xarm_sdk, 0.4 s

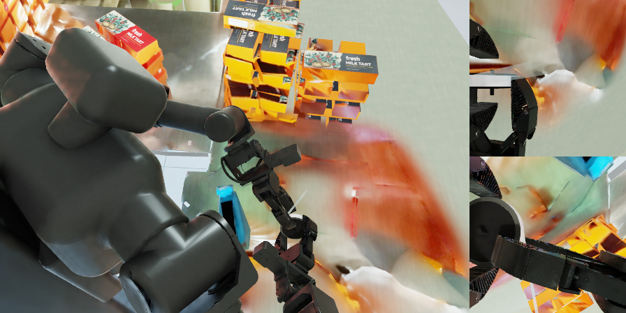R 349 -210 155, 70 56 -43, 64 -25 72, 83. L 348 -191 188, 13 -70 -70, -70 -56 43, 57. Camera -30 -362 1115, 37 39 -85, 73 -68 0
right.set_servo_cartesian([349.2, -210.0, 155.2, 121.0, -32.6, 110.6])
right.set_gripper_position(675)
left.set_servo_cartesian([348.0, -191.2, 188.4, 148.3, -34.4, -32.1])
left.set_gripper_position(457)

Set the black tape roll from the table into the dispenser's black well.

right.set_servo_cartesian([349.2, -209.9, 155.2, 121.0, -32.7, 110.7])
right.set_gripper_position(342)
left.set_servo_cartesian([348.4, -192.2, 187.9, 148.4, -34.7, -32.2])
left.set_gripper_position(0)
